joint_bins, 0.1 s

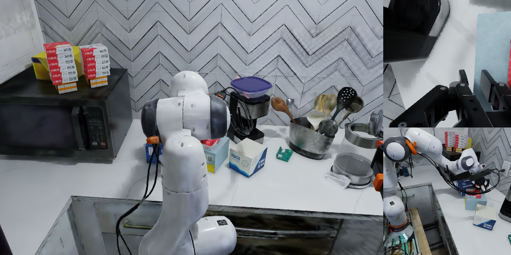R joints 14 8 -21 -113 -32 138 -41, 658 -139 136, 28 -45 -85, -75 45 -49, 23. Camera -502 21 835, 86 -5 -51, -5 -100 1

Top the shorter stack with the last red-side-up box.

130 122 129 121 123 127 133 68
